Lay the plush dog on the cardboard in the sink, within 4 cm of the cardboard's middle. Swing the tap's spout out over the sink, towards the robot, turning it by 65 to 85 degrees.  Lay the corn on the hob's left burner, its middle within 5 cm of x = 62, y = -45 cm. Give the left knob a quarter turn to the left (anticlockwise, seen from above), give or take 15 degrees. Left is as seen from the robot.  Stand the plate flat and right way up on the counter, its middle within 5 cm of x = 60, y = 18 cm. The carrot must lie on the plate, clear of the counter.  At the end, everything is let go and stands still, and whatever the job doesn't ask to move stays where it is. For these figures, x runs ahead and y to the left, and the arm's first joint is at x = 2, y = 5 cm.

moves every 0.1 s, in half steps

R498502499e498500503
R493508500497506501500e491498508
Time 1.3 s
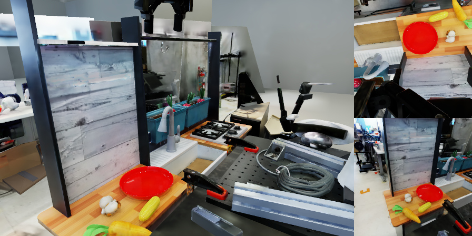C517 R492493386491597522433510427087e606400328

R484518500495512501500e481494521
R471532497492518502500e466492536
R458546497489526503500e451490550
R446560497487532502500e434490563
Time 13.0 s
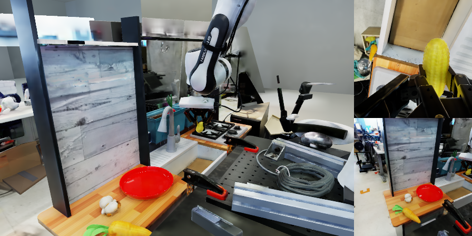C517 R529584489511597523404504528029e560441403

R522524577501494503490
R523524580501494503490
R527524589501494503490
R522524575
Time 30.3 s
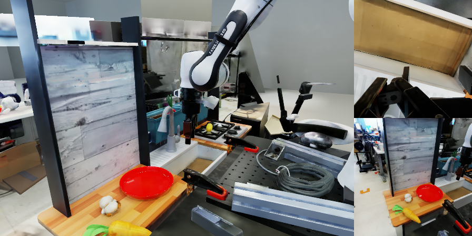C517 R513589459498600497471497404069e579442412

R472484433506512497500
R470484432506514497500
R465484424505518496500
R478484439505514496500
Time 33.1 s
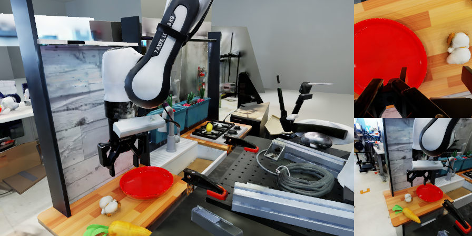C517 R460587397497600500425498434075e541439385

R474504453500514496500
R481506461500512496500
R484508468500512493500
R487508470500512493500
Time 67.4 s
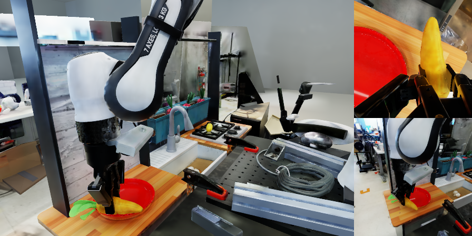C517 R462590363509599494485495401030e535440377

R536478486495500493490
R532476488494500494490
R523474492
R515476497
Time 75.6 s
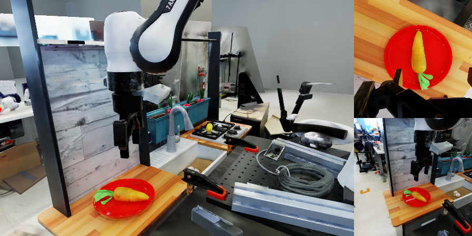C517 R469568391500600499485499401088e552423380

done
